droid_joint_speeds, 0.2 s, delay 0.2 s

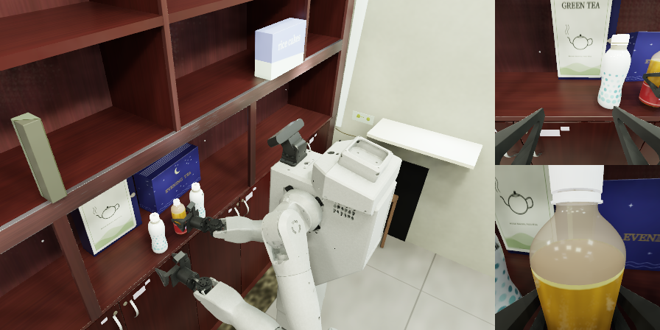R joints -10 -2 42 95 -8 -13 -32, 618 131 96, 98 20 -3, 20 -98 1, 57. L joints -36 22 14 -126 26 3 -3, 445 368 108, 100 0 -1, 0 -100 1, 89. Torso joints -205. Base. Camera -430 1000 1292, 49 -67 -56, -81 -59 0

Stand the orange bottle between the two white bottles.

[-0.04, -0.01, -0.01, -0.02, 0.00, 0.07, -0.01, 0.81, 0.00, 0.00, 0.00, 0.00, 0.00, 0.01, 0.00, 0.00, 0.000, 0.000, 0.000, 0.00]
